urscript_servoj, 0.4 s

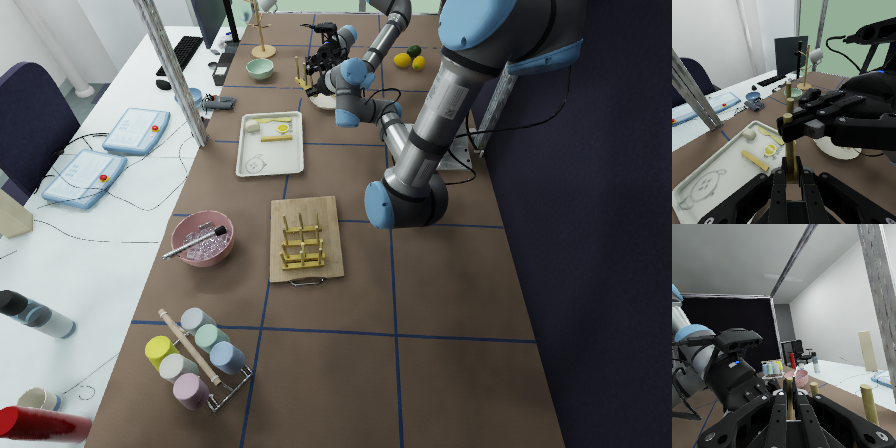R joints 32 -58 78 21 88 31, 505 -33 319, 43 90 3, 89 -42 -18, 9. L joints -29 -126 -98 -136 -89 -26, 495 -24 245, 48 -61 -63, -78 -62 0, 18. Camera 357 1109 1015, 3 -57 -82, -100 -4 -1
servoj([0.5642, -1.0078, 1.3605, 0.3690, 1.5274, 0.5370]) # right
rq_move(230) # right
servoj([-0.5056, -2.2017, -1.7094, -2.3803, -1.5464, -0.4485]) # left
rq_move(203) # left

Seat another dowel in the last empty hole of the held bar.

servoj([0.5459, -1.0240, 1.4098, 0.2987, 1.5309, 0.3722]) # right
rq_move(254) # right
servoj([-0.5056, -2.2017, -1.7094, -2.3803, -1.5472, -0.4485]) # left
rq_move(254) # left
